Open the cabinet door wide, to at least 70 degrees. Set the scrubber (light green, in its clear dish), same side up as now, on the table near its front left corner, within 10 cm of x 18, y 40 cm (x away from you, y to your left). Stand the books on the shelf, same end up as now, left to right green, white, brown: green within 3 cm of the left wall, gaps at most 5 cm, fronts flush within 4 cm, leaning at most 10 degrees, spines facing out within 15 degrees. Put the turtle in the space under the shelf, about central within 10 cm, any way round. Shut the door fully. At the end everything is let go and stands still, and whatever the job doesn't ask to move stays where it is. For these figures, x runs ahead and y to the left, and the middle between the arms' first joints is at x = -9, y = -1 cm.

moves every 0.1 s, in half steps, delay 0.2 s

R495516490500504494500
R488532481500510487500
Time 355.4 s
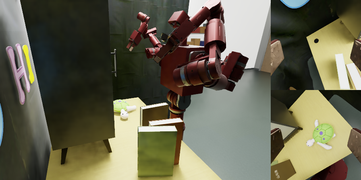C521 R486540607446582479524539589074e525509684 L521527399429565475501537593074e559531371

R479564465499516478500
R472586449500522470500
R470604442502524467493
R473612441501526468493
R477614440500526470500e434452420
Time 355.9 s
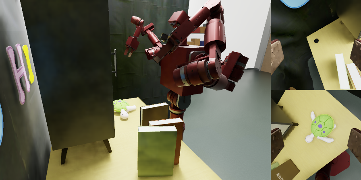C521 R481561594465593486548530582070e515501673 L521527399429565475501537593074e559531371

R479612441500526472500e429466416
R480614444499526474500
R483616443498524476500
R487618444498524478500
R488620445497526480500
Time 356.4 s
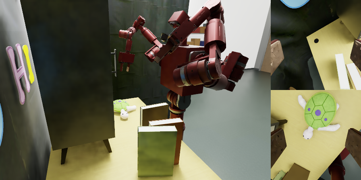C521 R476588579485598490571518569069e497496654 L521527399428565475501537593074e559531371

R492618446496526482500
R493616444495526483500
R494620447495526483500
R496618447495526485500
R498608452496522488500
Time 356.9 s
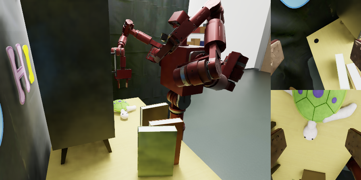C521 R474623562501599486589505545069e476510632 L521527399428565475501537593074e559531371

R498596459497520490500
R498568470498516493500
R499546480498510495500
R496520492
R497506501e502492488
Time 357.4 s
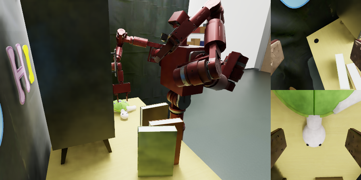C521 R474643553507598483595498532068e467524620 L521527399428565475501537593074e559531371

R496498500e502486488
R496498500
R497498503
R497498503
hold
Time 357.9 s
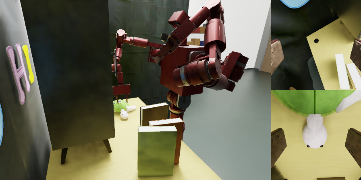C521 R474644553507598483595498531068e467525618 L521527399428565475501537593074e559531371

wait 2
R499522497502498501500
R500542496502496501500
R505564493500494500495
R505576493500494500495
R505576491
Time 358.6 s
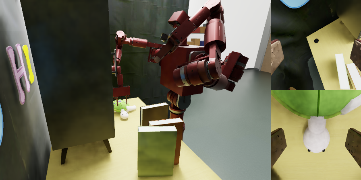C521 R473653552507598484594499534065e465531615 L521527399428565475501537593074e559531371

R506570489
R505552491
R504534495
R503516499500500500460e500502483
R502504501500500500460e500492487
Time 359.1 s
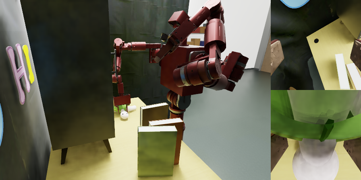C521 R474666550507598484594499535065e464540609 L521527399428565475501537593074e559531371

R500500500500500500460
R500500500500500500468
R500500500500500500469
R500500500500500500469
R500500500500500500469
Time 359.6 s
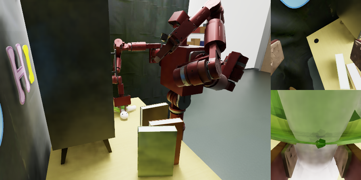C521 R475667550507598484594499535032e464540608 L521527399428565475501537593074e559531371

R500484500
R500468500
R498464499
R498466499
R500482500
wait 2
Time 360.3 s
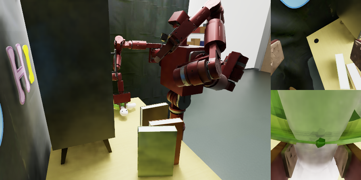C521 R474660550506598484594500535032e464535608 L521527399428565475501537593074e559531371

hold
R511492487500494500490
R520482473502490501490
R539472446502480501490
R558468423503472499490
R571474407503466499490
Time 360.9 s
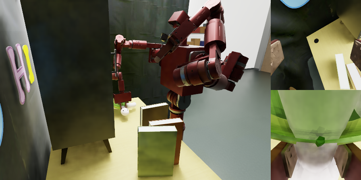C521 R481656542509599486589499545032e466534600 L521527399428565475501537593074e559531371

R575482402501464498490
R574490397499464497490
R568496395498464499490
R561510392497464501490
R555520390499464502490
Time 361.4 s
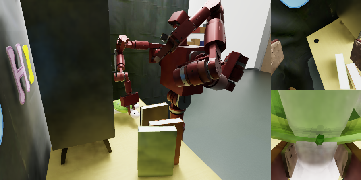C521 R497652517513598489571499570032e472538580 L521527399428565475501537593074e559531371

R543536411500474500490
R528550436499486497490e529584457
R515550459499492497490e518578479
R510544474
R504534482
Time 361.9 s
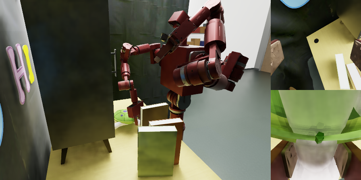C521 R507663496516598490555499584032e480553563 L521527399428565475501537593074e559531371

R502528490
R500514496500500500529e503526503
R501504498500498500529e498518506
R500500500500500500517
hold
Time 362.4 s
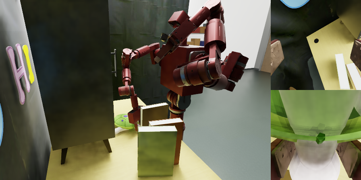C521 R508667493516598490554500584060e483561561 L521527399428565475501537593074e559531371

hold
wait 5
R497482501
R494462504
R489430507
R486410508
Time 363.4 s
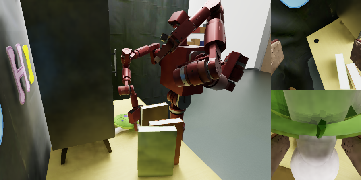C521 R507663494516598490554499584060e481558563 L521527399428565475501537593074e559531371

R482406504499496504500e480450527
R480408503495492507500e481454527
R475394499493484514490
R473380492491478520490
R469374485488470527494
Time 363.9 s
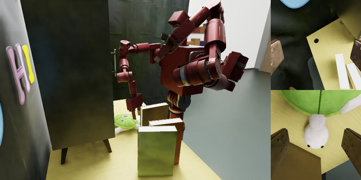C521 R502638495511599489549505587054e478542568 L521527399428565475501537593074e559531371

R468372482488466534500
R470372476488464538500
R472374473487464540500e527418512
R472374471489464543500e532426512
R474372467489464547500
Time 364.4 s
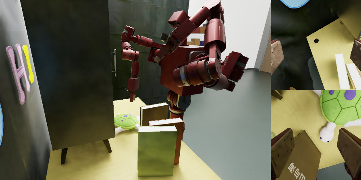C521 R495604489486596477514525596049e483516571 L521527399428565475501537593074e559531371

R479372465490466550500
R480374463490466552500
R484374458491468554500
R487372455492470557500
R492374452494474557500
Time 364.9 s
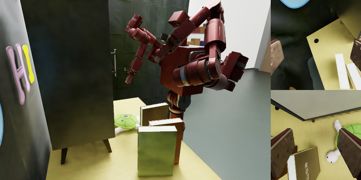C521 R487570480454579459470529591049e495497574 L521527399428565475501537593074e559531371

R495376449495476560500e559462490
R502390448496480558500e557474478
R506398449496486556500
R506430462498490540500
R505458474499494525500
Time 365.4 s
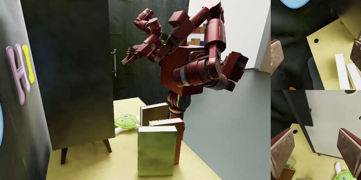C521 R487539466430544443440507580049e509487571 L521527399428565475501537593074e559531371

R502482488500498513500
R503496497e493506495
Re488508498
hold
hold
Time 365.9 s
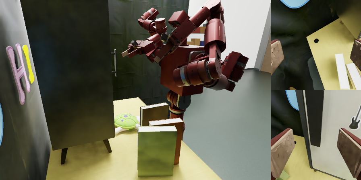C521 R487533463427535441438501578049e515486568 L521527399428565475501537593074e559531371

hold
R485504488
R472510477
R459518468
R451522461
R452524461e462550471
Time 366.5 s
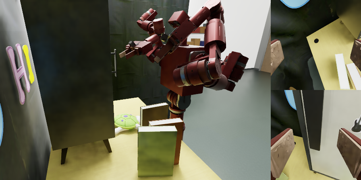C521 R482535459427535442438501578049e512489566 L521527399428565475501537593074e559531371

R457522465e461552473
R468518476
R480514484
R490506492500500500460
R497502497500500500460
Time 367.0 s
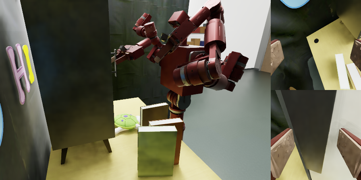C521 R472539451426535442438501579049e506498561 L521527399428565475501537593074e559531371

R499500502500500500472
R500500500500500500472
R500500500500502500472
hold
hold
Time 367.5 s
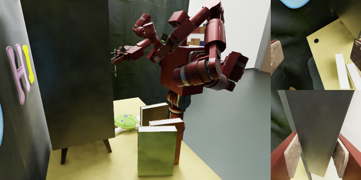C521 R472540450427534441437500578029e505499560 L521527399428565475501537593074e559531371

hold
hold
R514500507500494500490
R531500515500486500490
R551500529501476498490
R566498539500468500490e457480565
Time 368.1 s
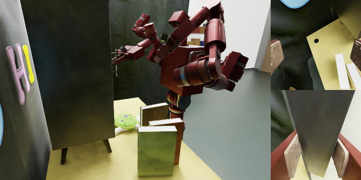C521 R475540451430534438434500575029e503498565 L521527399428565475501537593074e559531371

R581498558498460499490e449478586
R591498572498454499490
R585496580501454498490
R578498588503454497490
R571496596505452498490
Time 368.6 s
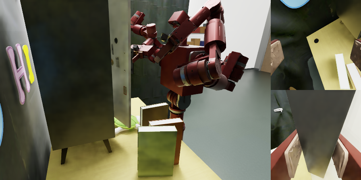C521 R498540467459535416410500543028e492493588 L521527399428565475501537593074e559531371

R565498603507452498490
R554498607507452498490
R543496610507454498490
R535498613507454498490e468578639
R527498619508452496490e449628622
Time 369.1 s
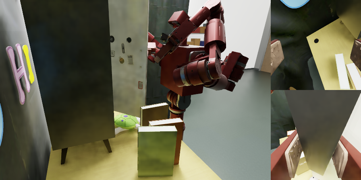C521 R517540498505542410400499494028e482501626 L521527399428565475501537593074e559531371

R517496632505448498490e448662617
R515498644503442497490e466666609
R500498651501442496490e491648601
R491494641499444497490e508606576
R477498620500454496490
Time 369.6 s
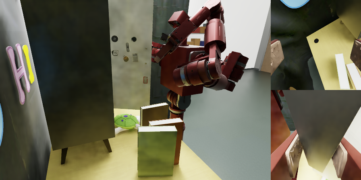C521 R521540528541546422412499453027e476524648 L521527399428565475501537593074e559531371

R470498606501460498490
R474500576501472498490
R482500544501484498490
R489500519
R493500502
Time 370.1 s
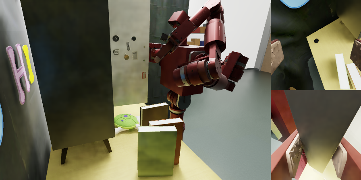C521 R516540553566546440433500426027e477539659 L521527399428565475501537593074e559531371

R497500497
R497500497
R495498496
R494498498
R496500499
R497500497
R495500496
R495500496
R499498497 L487504517501500498500
L476508532500502496500
R499500497 L454514562499504491500e489474519
R501500498 L439520584500504489500e481466534
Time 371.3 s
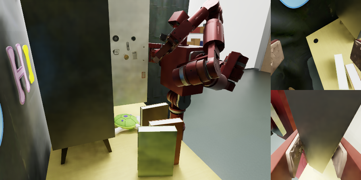C521 R516540553566545440433500426027e477539659 L517529404430567476503537593074e556529376

R502500501 L432524598500502489500
R502500501 L428526603499502487500
Re497514497 L429530606497502486500
Re495516496 L431532607498502489500
L427534605497500490500e459486587
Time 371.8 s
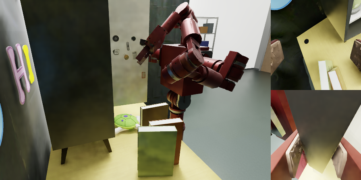C521 R516540553565546439432499427027e478540659 L500535428438574476508536593074e547525389

L426536603497500490500e465486589
L420538596496500492500
L417538587496498492500
L403542567499498491500
L392544545501498492500
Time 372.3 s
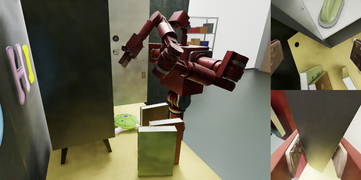C521 R516540553565545439432500427027e477541659 L476546456445579474511538592074e537523414

L394542516504496495500
Re495514496 L401538496506498496500
Re494516493 L428528488506498496500e499496525
L455520488e503490516
L479506492
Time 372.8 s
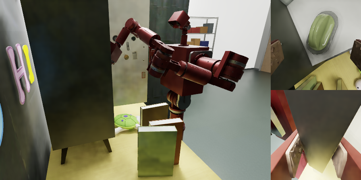C521 R516540553565546439432500427027e476542658 L453556458450583475511534593074e534524427

L494502498
hold
hold
hold
hold
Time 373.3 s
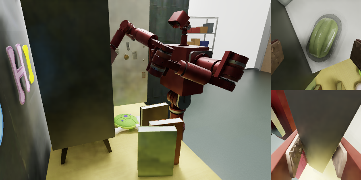C521 R516540553565546439432500427027e476543658 L450556457450583476510533594074e534524429

hold
L494516498
L486534497
L477552492
L471562487
L469558486
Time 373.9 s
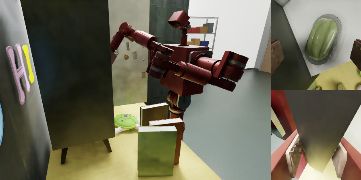C521 R516540553565546439432500427027e476543658 L447564457449583476511534593074e533527429

L471552487e496516499
L480538491e499506497
L486524491
L493512495506492502485
L499508497511484504485
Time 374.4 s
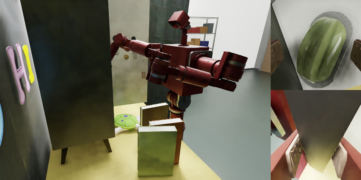C521 R516540553565546439432500427027e476543658 L441574454449583476510533594069e532532428

L499504497518472509481
L499504497522464510484
L501504498524462511487
L500504500524462511491e501492496
L501504498524462511493e503490499
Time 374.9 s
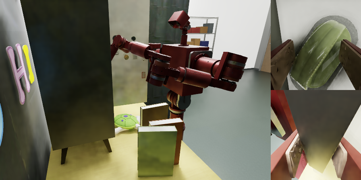C521 R516540553565546439432500427027e476543658 L440575453449583476478514596041e531533428

L501502498524462511495
L499502497513478505463
L500502500502496501464
L500500500500500500475
L500500500500500500475
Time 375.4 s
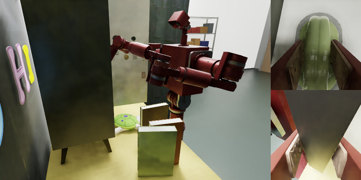C521 R516540553565546439432500427027e476543658 L440576453449583476458500591026e531533427

L500500500500500500475
L506488500
L509476503
L509476503
L511474504
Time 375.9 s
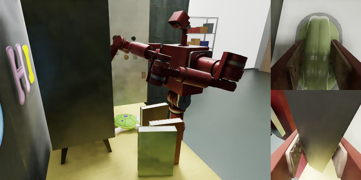C521 R516540553565546439432500427027e476543658 L442574453450583477458500591026e532533427

L506486502
hold
Le503490499
Le503490499
hold
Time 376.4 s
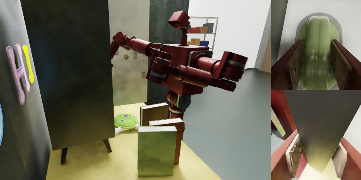C521 R516540553565546439432500427027e476543658 L443571454450583476458500591026e532530427

hold
hold
hold
hold
hold
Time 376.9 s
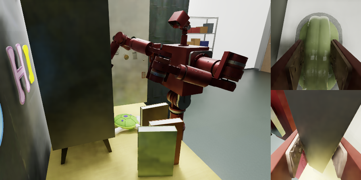C521 R516540553565546439432500427027e476543658 L443571454450583476458500591026e532529427

hold
L515494512498506499490
L532488524499512497490
L558480539497520497490
L580474549498530495490
L598476534500538494490
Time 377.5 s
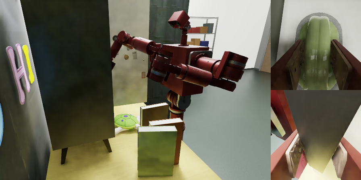C521 R516540553565546439432500427027e476543658 L452568461449584482469502595026e534528419

L613482518502544494490
L619492489505548493490
L619500465507548492490
L602504444507542494490
L586510429505536498490
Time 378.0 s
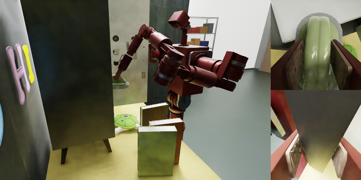C521 R516540553565546439432500427027e476543658 L480564462450587504508500600026e541529399

L568512425503528497490
L558512419503524499490
L553514402504524501490
L548518392503522503490
L544520382503520503490
